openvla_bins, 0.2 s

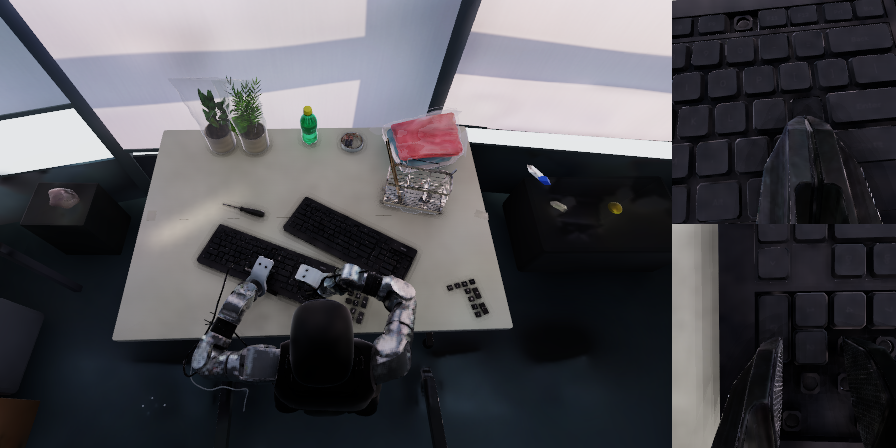R -76 199 1141, -50 23 83, 36 -82 45, 29. L -198 150 1168, 32 -30 90, 89 42 -18, 0. Camera 1129, 1 -46 -89

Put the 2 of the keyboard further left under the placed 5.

128 128 128 129 128 128 0 128 128 128 128 128 128 0
